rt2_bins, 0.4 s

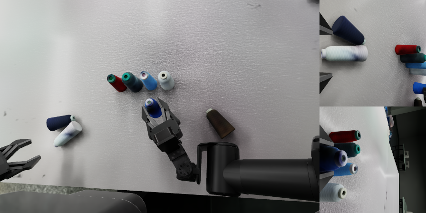R 243 -73 121, 83 49 -25, 50 -87 -6, 39. L 103 337 103, 46 -57 -68, -78 -63 0, 59. Camera 150 -199 698, 16 17 -97, 1 -98 -17

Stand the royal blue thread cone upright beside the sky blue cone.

0 141 138 111 132 112 133 255 129 126 122 130 130 130 111
